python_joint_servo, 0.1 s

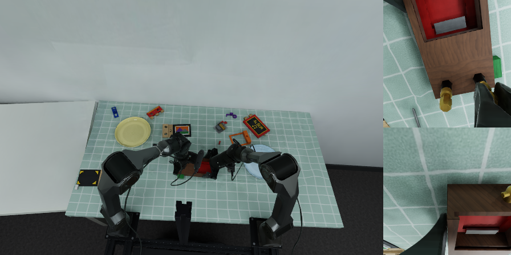R joints 30 109 -50 58 30 68, 263 -41 19, 1 50 -87, -100 3 0, 86. L joints -43 103 -66 0 56 61, 243 70 74, 0 -1 -100, -96 28 0, 14. Camera -141 30 1025, 53 1 -85, 6 -100 3
right.servo_j([0.523, 1.909, -0.875, 1.016, 0.523, 1.182])
right.gripper.move(0.086)
left.servo_j([-0.742, 1.802, -1.157, -0.001, 0.978, 1.068])
left.gripper.move(0.014)

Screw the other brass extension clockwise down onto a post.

right.gripper.move(0.080)
left.servo_j([-0.745, 1.802, -1.165, 0.008, 0.991, 1.228])
left.gripper.move(0.011)
